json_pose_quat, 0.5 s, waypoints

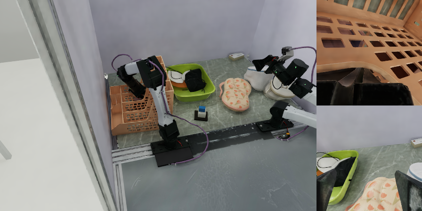R 210 -252 301, 98 10 19, 15 -96 -23, 90. L 332 361 56, 17 -44 -88, 33 -82 47, 0. Camera -667 522 923, 72 -17 -67, -23 -97 -1
{"right": {"position": [0.210, -0.252, 0.301], "rotation": [0.130, -0.633, 0.040, -0.762], "gripper": 0.090}, "left": {"position": [0.332, 0.361, 0.056], "rotation": [0.239, 0.952, 0.186, 0.041], "gripper": 0.000}}

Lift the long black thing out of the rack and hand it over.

{"right": {"rotation": [0.129, -0.634, 0.040, -0.762]}, "left": {"position": [0.330, 0.386, 0.054], "rotation": [0.131, 0.983, 0.097, 0.080]}}
